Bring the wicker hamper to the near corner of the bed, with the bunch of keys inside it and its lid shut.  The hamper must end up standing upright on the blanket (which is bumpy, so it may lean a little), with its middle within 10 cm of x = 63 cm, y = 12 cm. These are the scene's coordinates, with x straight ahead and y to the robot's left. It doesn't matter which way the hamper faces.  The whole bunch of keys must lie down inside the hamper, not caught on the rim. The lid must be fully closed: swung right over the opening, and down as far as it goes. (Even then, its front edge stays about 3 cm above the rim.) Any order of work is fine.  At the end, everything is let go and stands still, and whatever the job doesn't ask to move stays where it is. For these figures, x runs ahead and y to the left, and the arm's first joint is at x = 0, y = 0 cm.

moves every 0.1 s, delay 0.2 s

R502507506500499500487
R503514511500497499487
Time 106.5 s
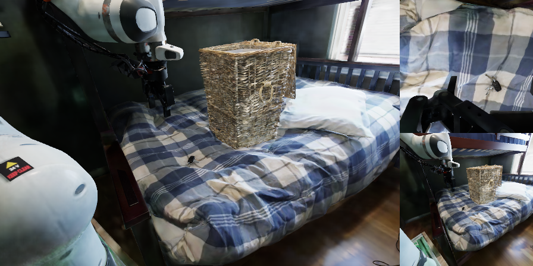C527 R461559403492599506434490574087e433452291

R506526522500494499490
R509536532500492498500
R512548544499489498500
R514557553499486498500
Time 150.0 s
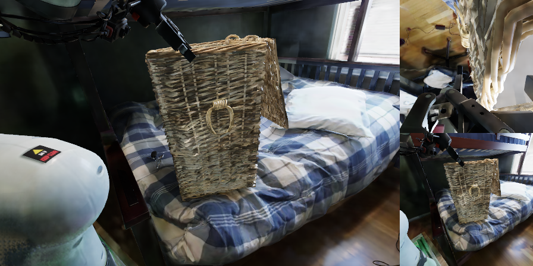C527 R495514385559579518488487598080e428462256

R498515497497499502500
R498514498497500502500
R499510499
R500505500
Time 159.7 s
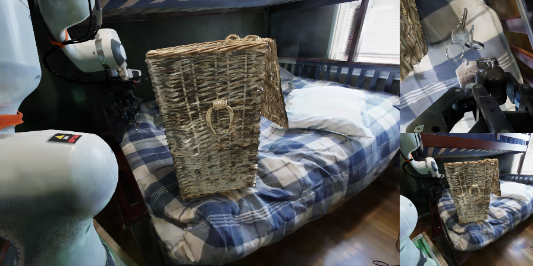C527 R417573441504600497400504491031e437463334

R516405470503498499490
R520407477502501501490
R525407486501503502490
R527407492501504503490
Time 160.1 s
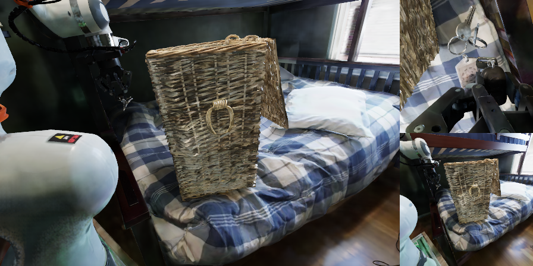C527 R420545433506600499401506489031e437455318

R527407496500504503490
R525408498500504503490
R528409499500504503490
R531410501500504503490
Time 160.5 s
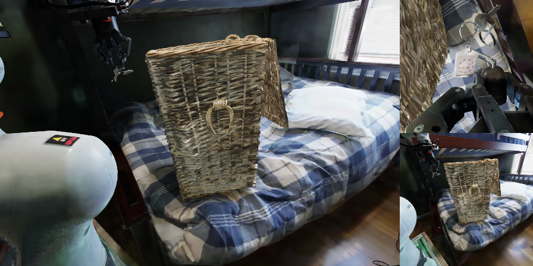C527 R427517430503600498400503494031e438454312

R548424504501503502490
R564439509501503502490
R580466513
R589486515
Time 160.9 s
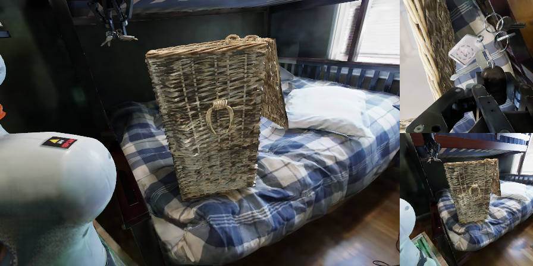C527 R443490428501600499400501500031e441454315

R592501515500499501490
R593508514501498501490
R588509512501497501490
R584507511502497501490
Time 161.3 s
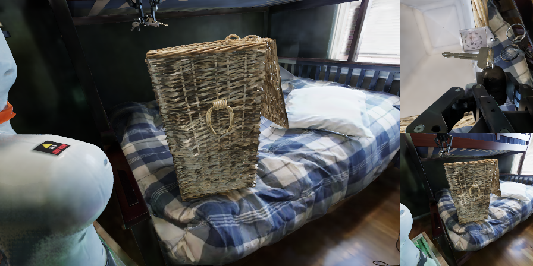C527 R467490431500600498400500501031e446456321

R571504510503498500490
R560502510503498500490
R537498509503498499490
R520496508502498499490
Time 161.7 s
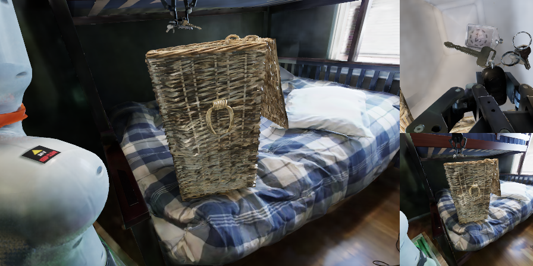C527 R492494432499600498400499499031e452460327

R507494506
R503494504
R502494503
R502495503
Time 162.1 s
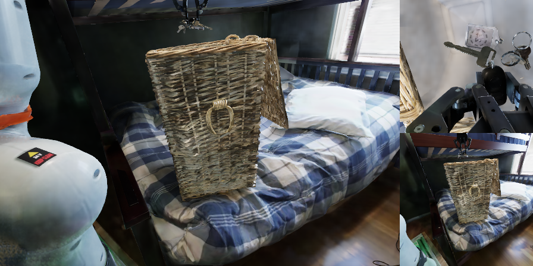C527 R495493433499600499400499499031e454461329

R502497502
R502498501
hold
hold
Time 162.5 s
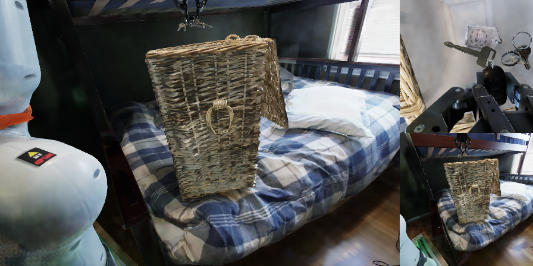C527 R495492434499600500400499498031e454461330

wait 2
R499515498500500502490
R498529496501500503490
R496543495501501505490
R495551493501501506490
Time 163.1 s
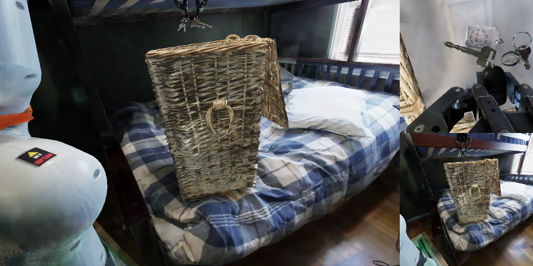C527 R495494434498600499400498497031e454461329

R493548489502501506490
R492547486502500506490
R490546485503500506490
R490547484503500506490
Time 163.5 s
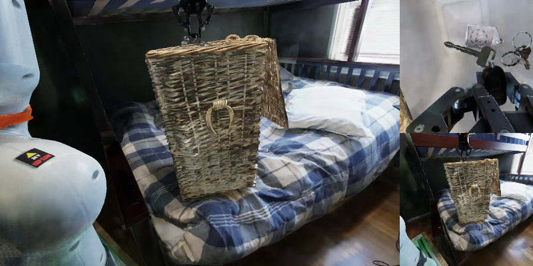C527 R495509435493600498400493498031e454460328

R491536485503501505490
R491537485503501505490
R490539486503501505490
R490545486503501505490
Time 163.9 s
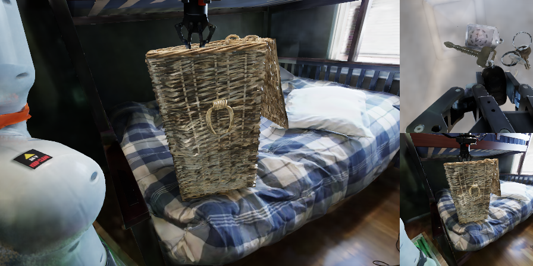C527 R493522433486599498401486498031e454459325

R492536487503501504490
R492537487503501504490
R491538487503501505490
R491543486503501505490
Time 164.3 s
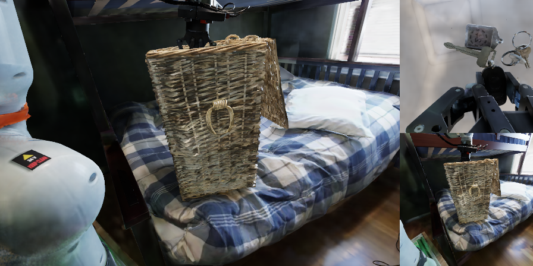C527 R492534432481598498402481498031e454459324

R492534487503501504490
R492537488503501504490
R492539489503501504490
R492546489503501505490
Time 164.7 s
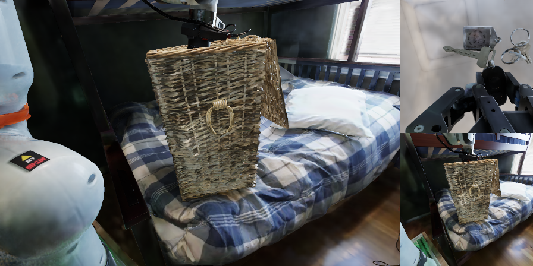C527 R491545430476597498403476497031e455459324

R494537490502501504490
R494540493502501504490
R494542496502502504490
R493547497503502504490
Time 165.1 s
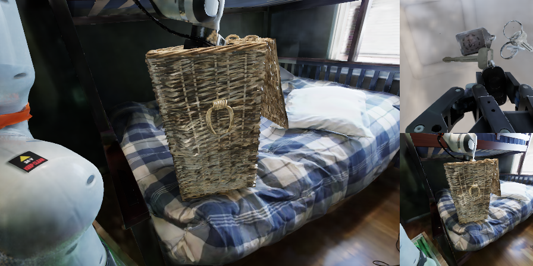C527 R489556428472596499404471497031e456460326

R494538497502501503490
R494540498502501502490
R493541500502501502490
R492546501502501502490
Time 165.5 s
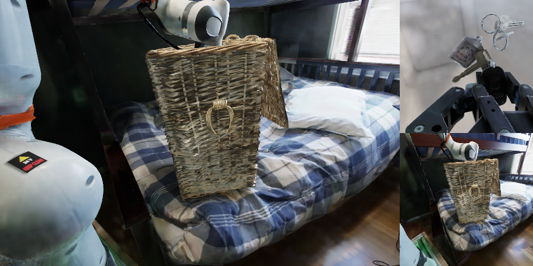C527 R488567428468595499405468497031e457461329

R493538500502501502490
R493540501502501502490
R494541501502502502490
R493546502502502503490
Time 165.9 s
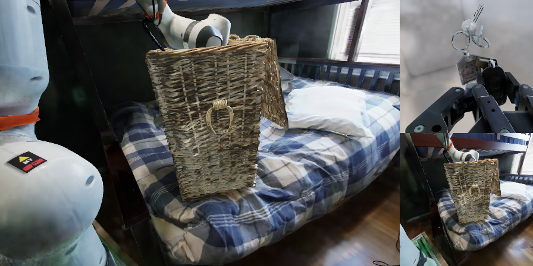C527 R487580429466594499406466497031e460465334

R494537500502501502490
R494538500502501502490
R494536501
R494534501502501502490
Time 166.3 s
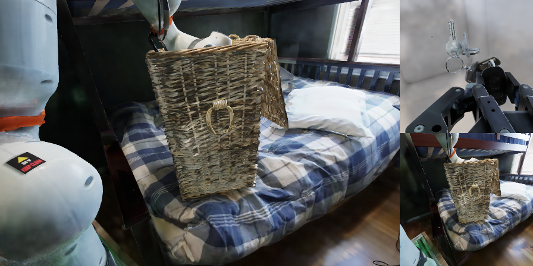C527 R486591430463593499407463497031e462469339

R494525500
R495522500
R497518501
R497516502502502501490
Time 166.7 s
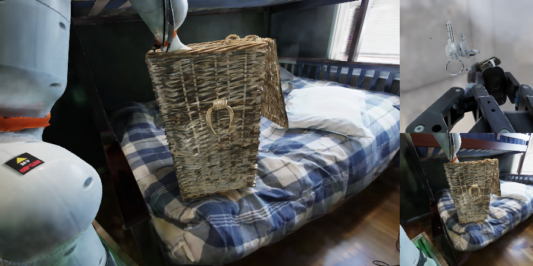C527 R484599431461592499408461497031e464472342

R497515502
R497513502
R498512502
R498511502
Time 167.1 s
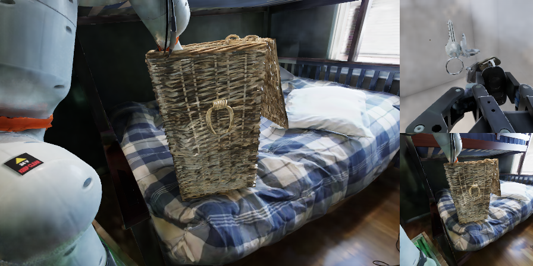C527 R484603431460592500408460498031e465474344

R498511502
R498511502502501501490
R498508502502501501527
R499505501502501500527
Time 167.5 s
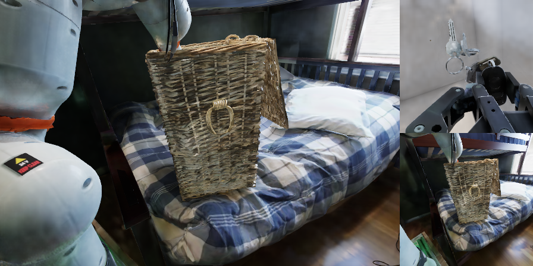C527 R484606431460592500408460497031e465475345

R499502501502501500527
R498501501502501500518
R498501500502501500508
R498501499
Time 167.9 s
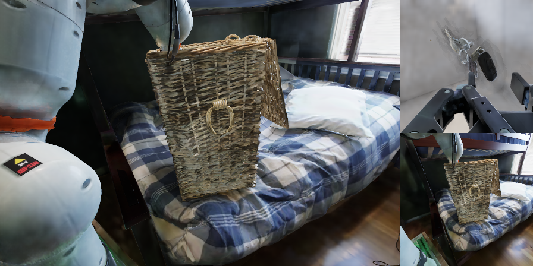C527 R484607432460591500409460497058e466476345

R498502498
R498502497
R498502496
R498500496
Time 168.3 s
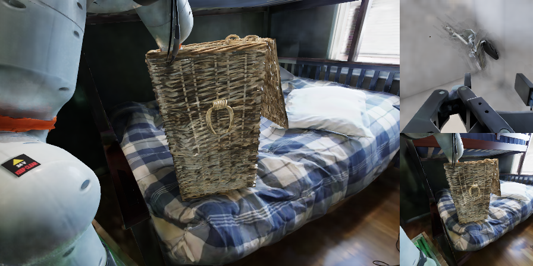C527 R484607432459591502409459497058e466476345

R499499497
R499498498
R500497499
R500496499
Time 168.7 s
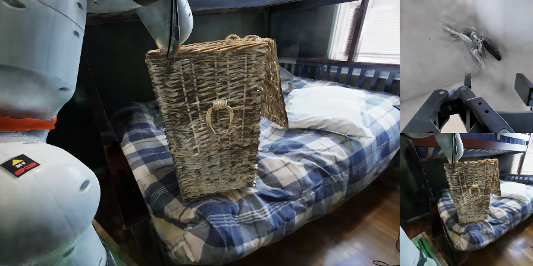C527 R483608432460591502409460497058e466475345

R500496499
R500497499
R500498499
hold
hold
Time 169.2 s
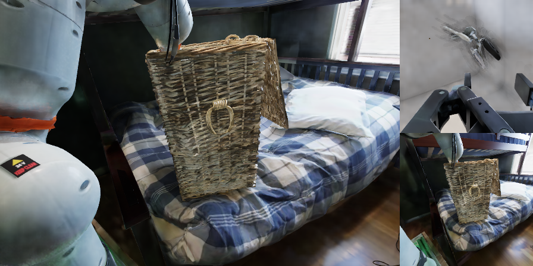C527 R483607432460592502408460497058e466475345

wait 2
R501493499
R501485498499500499500
R503471496499500498500
R503460494499500497500
R505447490498500496500
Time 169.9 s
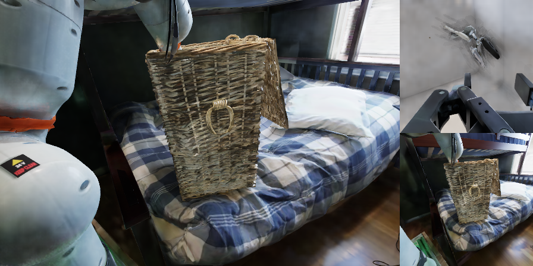C527 R484605432460592503408460497058e465473343

R506438486497501495500
R508428483496501494500
R509420481496501494500
R511412481495502492500
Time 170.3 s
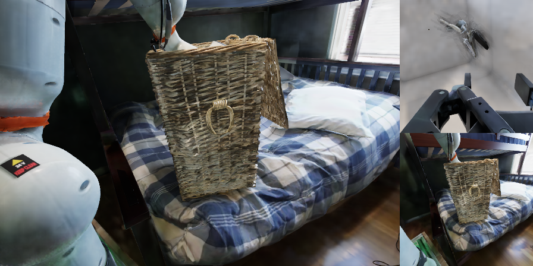C527 R485585432464593504407464496058e461466334

R513406481495503491500
R517403485495505490500
R519401490495507488500
R523402494495509487500
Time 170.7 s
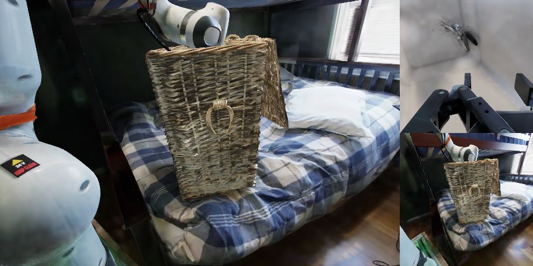C527 R488557428471596504404471498058e455459323

R524404497494510486500
R525405499494511486500
R526405502494512486500
R530408499495514488500
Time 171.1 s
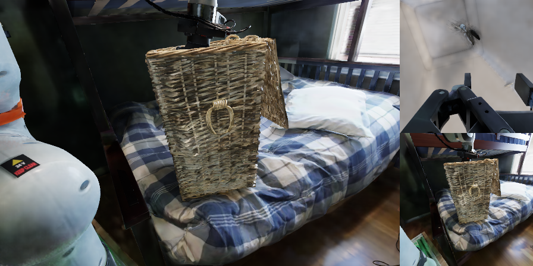C527 R494527426484599504402483506058e452455316

R535410496495516489500
R549430478497522498518
R563449463500528505518
R575474449503532513515
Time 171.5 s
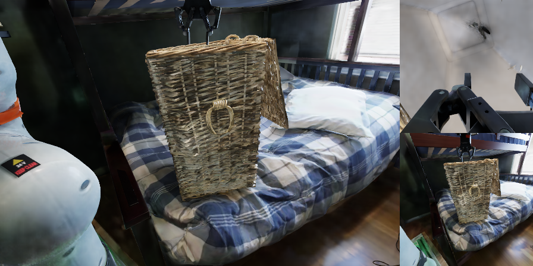C527 R502501422492599506403491521066e452455313

R577489441505533519505
R573496437506533522500
R569497436507533523500
R566499438507533523500
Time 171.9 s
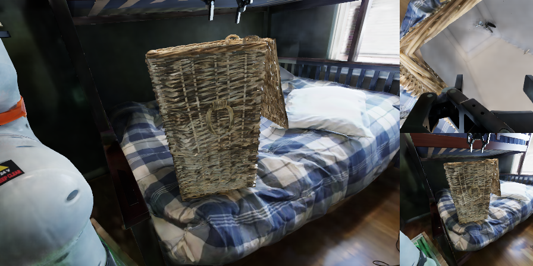C527 R526496403478596518417472548076e457455310

R566501440507533524500
R561512450506533525500
R557521460506533525500
R546540481506533525500
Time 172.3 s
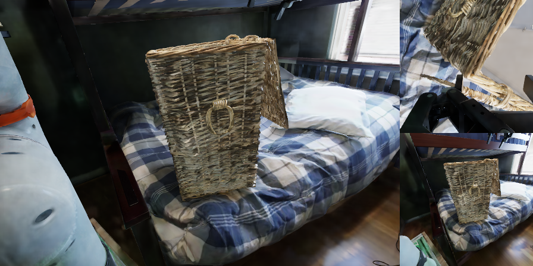C527 R543495385467587535442452565076e462456306

R535556497506533526500
R526571511506533526500
R520579518506534525500
R517582520507534525500
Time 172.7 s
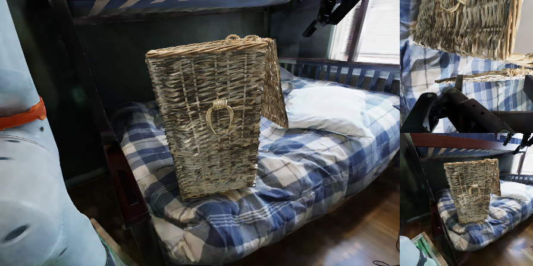C527 R556508379461574555479435573076e468458305

R515582518507534526500
R515580516507534525500
R516578514507533525500
R515572513506531523500
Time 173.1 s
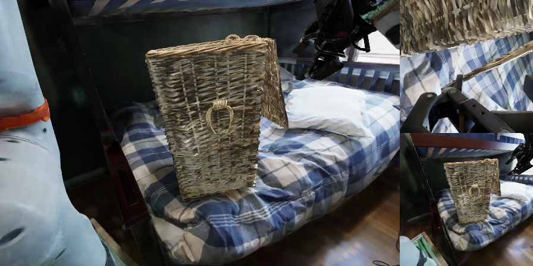C527 R562535385468556576524427564076e472459307

R515566513506528522500
R514557512505524519500
R513550512504521517500
R512541511503517514500
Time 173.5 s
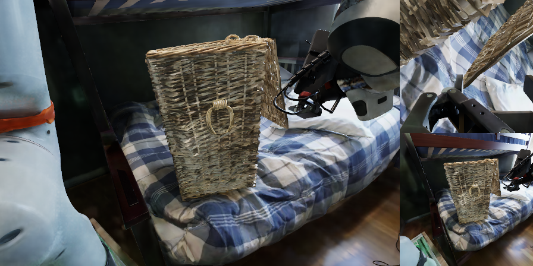C527 R565552388480545587551430549076e476462310

R511535510502514512500
R509523508501509509500
R507513506500505506500
R506506504499503504500
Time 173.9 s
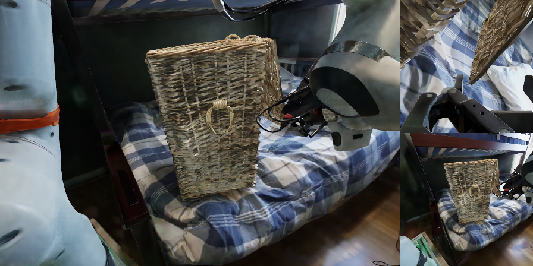C527 R566563390489540591566434537076e479464312

R506503504499502503500
R505502504499501503500
R504502504499501503500
R504502504
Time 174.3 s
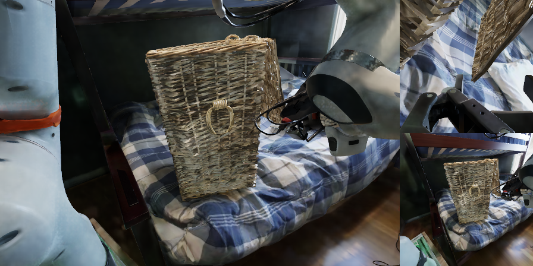C527 R567564390490540591567435536076e480464313

R504502503
R504502503
R504502501
R503502501
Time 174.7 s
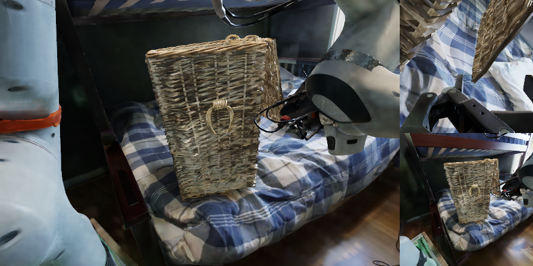C527 R567564391490540591569437536076e480465313

R502502500
hold
hold
hold
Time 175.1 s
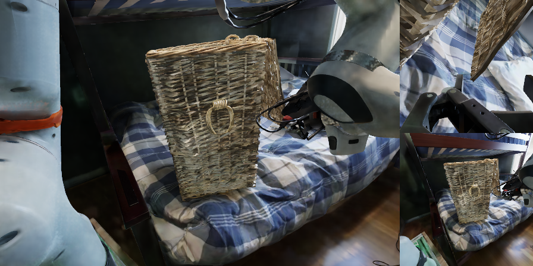C527 R568565391490540591569437536076e481465313

R498498500
R498498500
R498499500
R498499499
R498499499
R498499499
R495499512
R492500524
R489501542
R489502554
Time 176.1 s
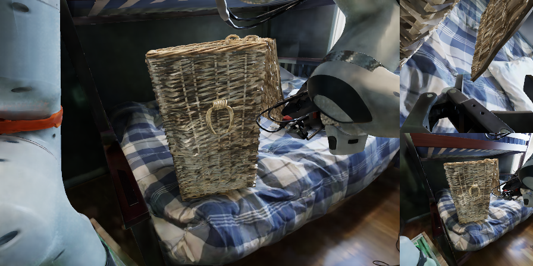C527 R567565393488540591569437536076e481465314

R490504556
R491506552
R505504536500502497460
R519501522501502494460
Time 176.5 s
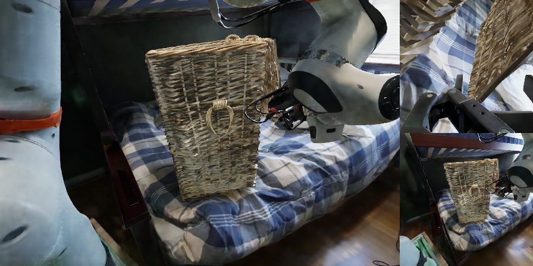C527 R562564408488539591568437537076e480466317

R536494514502503488461
R547489512504503483471
R558480514506502476480
R566471517507502472490
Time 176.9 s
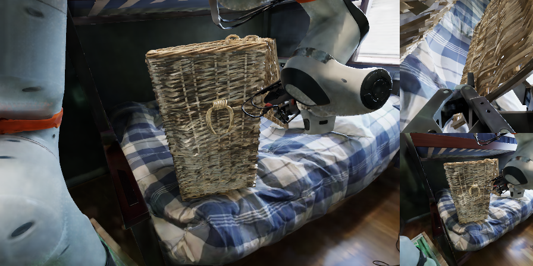C527 R569561415493538592562429534037e482468320

R572458519509502467500
R575447521510502464500
R570435521511502462500
R565427520511501461500
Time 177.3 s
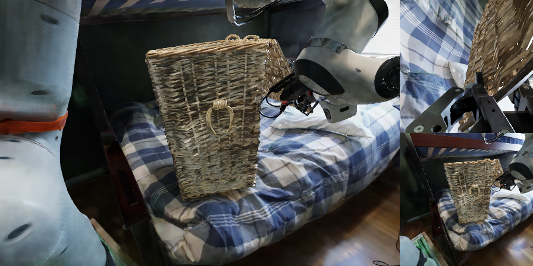C527 R587548419504529596538411526032e485471322

R554419518512501461495
R546413517512501461495
R532407514512500461500
R521404512513500461500
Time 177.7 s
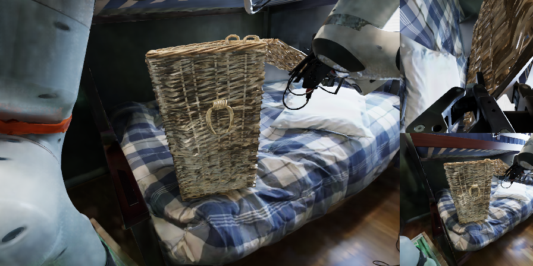C527 R600527423512516598507401516027e487473322

R507402508513499461500
R494400505514498461500
R479400501514497461500
R467401498514497460500
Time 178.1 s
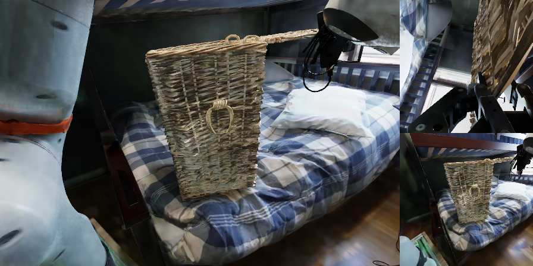C527 R605500426514500599471404504027e487472320

R454407494513497460500
R444412491513497461500
R433423487513497460500
R426433484513497460500
